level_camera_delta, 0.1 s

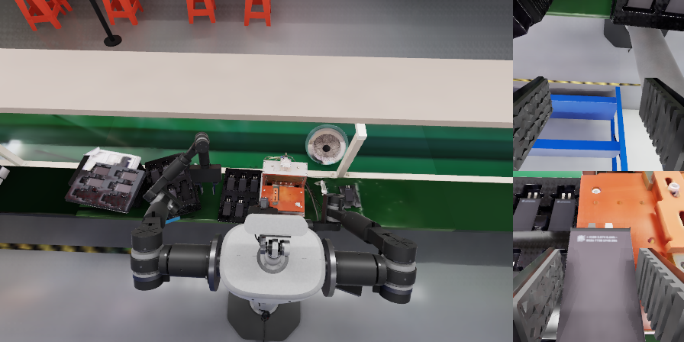R 29 1315 552, 7 62 78, 100 0 -9, 41. L -247 1214 578, 0 86 -50, 100 0 1, 53. Camera 1445, -1 87 50, 100 1 0

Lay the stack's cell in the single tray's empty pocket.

R500478500500500500487 L500500500500500500499
